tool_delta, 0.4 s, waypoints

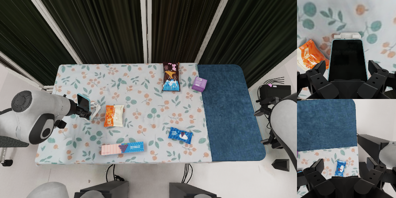R 367 531 128, -3 100 -3, -4 -3 -100, 85. L -337 761 279, 16 95 27, -86 1 50, 85. Camera 867, -1 92 40, 100 1 0

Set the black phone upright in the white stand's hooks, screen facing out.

L488500448500500500501
